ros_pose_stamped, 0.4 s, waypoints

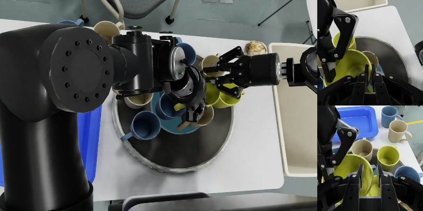R 372 -75 283, 10 70 -71, 99 -17 -3, 25. L 294 -65 267, -10 -60 -79, -98 18 -2, 8. Camera 149 207 874, 21 -24 -95, 0 -97 24
right_pose: {position: {x: 0.3721, y: -0.0750, z: 0.2828}, orientation: {x: -0.711, y: -0.592, z: -0.282, w: 0.254}}
right_gripper: {position: 0.0254}
left_pose: {position: {x: 0.2940, y: -0.0654, z: 0.2669}, orientation: {x: 0.603, y: -0.729, z: 0.214, w: 0.243}}
left_gripper: {position: 0.0083}

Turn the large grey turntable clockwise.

right_pose: {position: {x: 0.3719, y: -0.1350, z: 0.3028}, orientation: {x: -0.802, y: -0.436, z: -0.318, w: 0.256}}
right_gripper: {position: 0.0256}
left_pose: {position: {x: 0.2939, y: -0.0656, z: 0.2671}, orientation: {x: 0.603, y: -0.729, z: 0.214, w: 0.242}}
left_gripper: {position: 0.0000}
